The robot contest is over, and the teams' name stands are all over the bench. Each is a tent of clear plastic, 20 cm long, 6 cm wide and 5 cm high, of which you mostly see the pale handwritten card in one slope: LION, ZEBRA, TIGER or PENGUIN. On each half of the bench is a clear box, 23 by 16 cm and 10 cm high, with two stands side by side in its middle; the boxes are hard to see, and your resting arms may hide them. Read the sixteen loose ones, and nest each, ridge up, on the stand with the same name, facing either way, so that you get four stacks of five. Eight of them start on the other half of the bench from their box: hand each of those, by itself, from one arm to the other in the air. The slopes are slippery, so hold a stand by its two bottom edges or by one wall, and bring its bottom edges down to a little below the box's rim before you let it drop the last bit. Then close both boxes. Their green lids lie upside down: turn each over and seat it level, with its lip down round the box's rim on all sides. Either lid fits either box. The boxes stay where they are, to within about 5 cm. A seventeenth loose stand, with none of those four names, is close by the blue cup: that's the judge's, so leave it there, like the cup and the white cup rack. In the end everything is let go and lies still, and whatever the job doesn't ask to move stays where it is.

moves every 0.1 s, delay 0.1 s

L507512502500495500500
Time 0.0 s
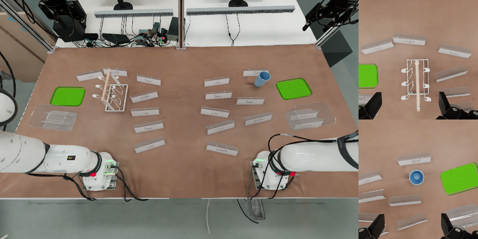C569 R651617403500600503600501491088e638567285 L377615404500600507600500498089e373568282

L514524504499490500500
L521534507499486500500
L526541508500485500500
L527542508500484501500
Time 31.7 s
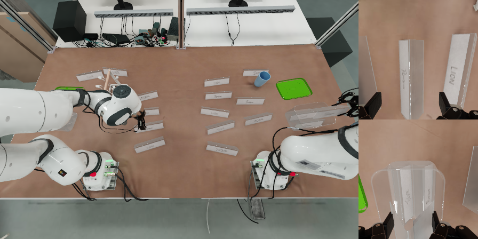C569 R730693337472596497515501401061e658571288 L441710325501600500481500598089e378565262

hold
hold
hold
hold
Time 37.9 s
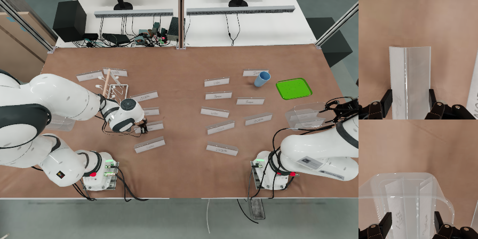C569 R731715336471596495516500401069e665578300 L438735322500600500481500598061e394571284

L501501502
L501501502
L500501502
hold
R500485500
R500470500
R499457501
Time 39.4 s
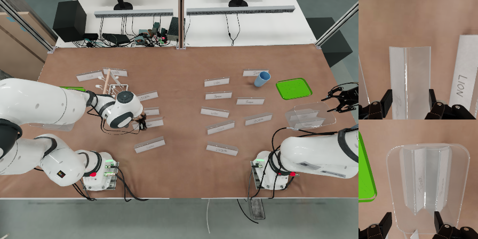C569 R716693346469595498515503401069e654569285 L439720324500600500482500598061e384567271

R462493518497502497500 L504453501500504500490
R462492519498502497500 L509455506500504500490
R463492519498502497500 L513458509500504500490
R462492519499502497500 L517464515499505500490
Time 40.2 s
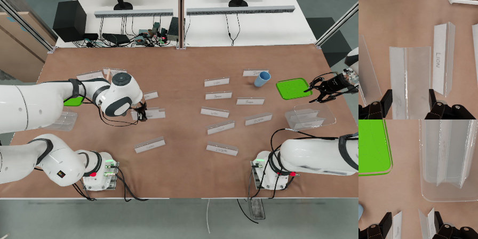C569 R690689359469595497514501401069e648566279 L446696332501600502491499600061e375565260

R461493519499503497500 L526494535498504502490
R460493519500503497500 L526498537498504502490
R459493519500504498500 L526499539498505503490
R458493519500504498500 L526498540499505503490
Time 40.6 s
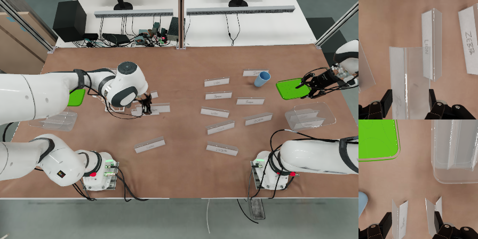C569 R677687365470595496514500401069e645566277 L454692340503600501496499600061e379565266

R457493519500504499500 L526497540499504504490
R455493520501504499500 L525497541499502504490
R456493519501504500500 L524497540500502504490
R455493519501505500500 L524497541500501504490
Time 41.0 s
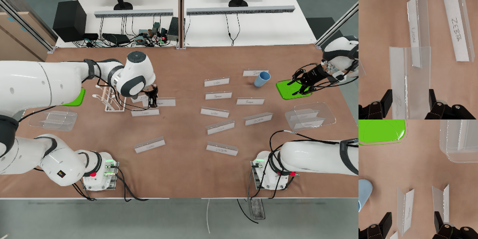C569 R664685369471596495513499401069e643565275 L462690350503600500499500600061e386567275

R454493518501505500500 L524497541500501504490
R454493517501505500500 L524497541500501504490
R453494516501504500500 L525497541500501504490
R453493516501504500500 L525497542500500504490
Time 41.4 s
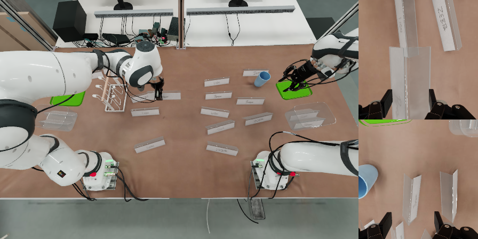C569 R651684374471595496512499401069e641565274 L470687360503600500500500600061e391570283

R454494516501505500500 L525497541500500504490
R453493515501505500500 L526498539500500504490
R453493514501505500500 L528499537501500504490
R453493514501504500500 L529500535501500504490
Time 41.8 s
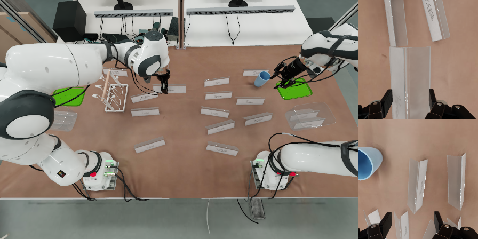C569 R637682378471596496511499401069e639565274 L478685370503600499500501600061e397575290

R452493514501504500500 L527502528501500504490
R451492514500504500500 L524503520501500504490
R452492514500504500500 L522504514501500504490
R451491514500505501500 L519504509501500504490
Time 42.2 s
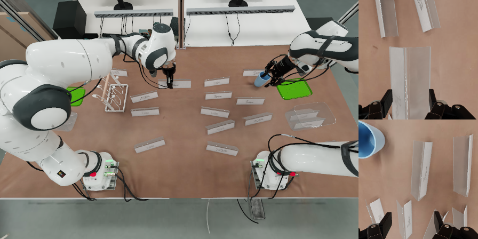C569 R623681380471596497510499401069e637565274 L485684378504600499500501600061e402579296

R451491515501505501500 L517504506501499504490
R451491515501504501500 L515504505501499504490
R451491514500504501500 L513504504501498504490
R450492514500504501500 L511504504502498505490
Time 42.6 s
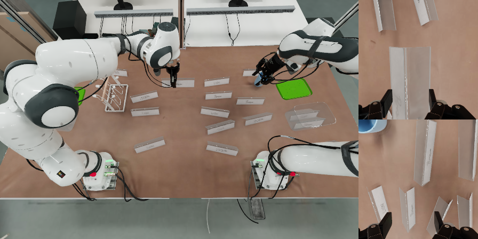C569 R609678381471596497509500400069e635565274 L490684379504600498502502600061e405582299

R450493514500504501500 L509505503502498505490
R449494514500504501500 L506505503502498505490
R447495514499504501500 L504505503502498504490
R448496514499504501500 L502505503501498504490
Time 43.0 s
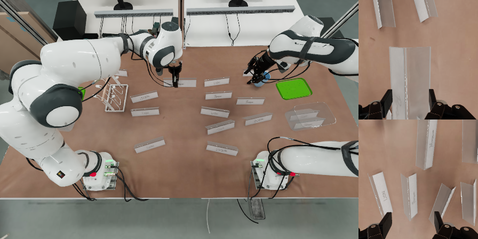C569 R595676382471596499508501400069e634565274 L492684379504600498502502600061e406583299

R447497515499504501500 L500504503501497504490
R446499515499504501500 L500504502501497504490
R446500515499504501500 L500505502502497504490
R445500514498504501500 L501505502502498504490
